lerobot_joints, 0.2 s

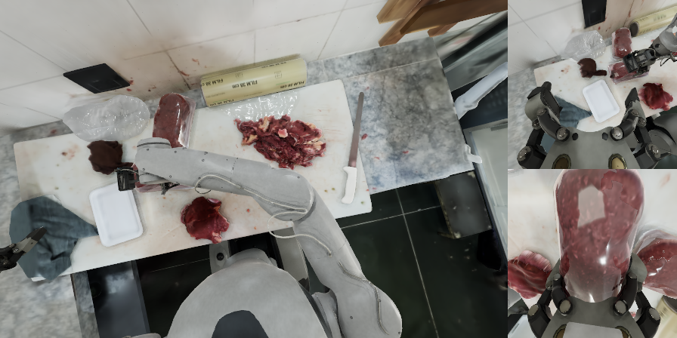R joints 11 -104 -12 -52 7 -19 65, 425 197 61, 2 33 -95, 100 -7 -1, 94. L joints 110 -30 -161 -118 -7 -17 -80, 359 444 312, 78 -30 -55, -37 -93 -2, 121. Camera 311 -92 782, 7 -2 -100, -25 -97 0
{"right_j1.pos": 11.3, "right_j2.pos": -104.1, "right_j3.pos": -11.6, "right_j4.pos": -52.3, "right_j5.pos": 6.6, "right_j6.pos": -19.1, "right_j7.pos": 64.6, "right_grip.pos": 78, "left_j1.pos": 109.6, "left_j2.pos": -30.1, "left_j3.pos": -161.1, "left_j4.pos": -117.5, "left_j5.pos": -6.9, "left_j6.pos": -17.0, "left_j7.pos": -79.6, "left_grip.pos": 100}

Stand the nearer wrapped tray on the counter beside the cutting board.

{"right_j1.pos": 12.5, "right_j2.pos": -103.8, "right_j3.pos": -10.6, "right_j4.pos": -52.6, "right_j5.pos": 7.0, "right_j6.pos": -19.0, "right_j7.pos": 64.9, "right_grip.pos": 46, "left_j1.pos": 109.6, "left_j2.pos": -30.1, "left_j3.pos": -161.1, "left_j4.pos": -117.5, "left_j5.pos": -6.9, "left_j6.pos": -17.0, "left_j7.pos": -79.6, "left_grip.pos": 100}
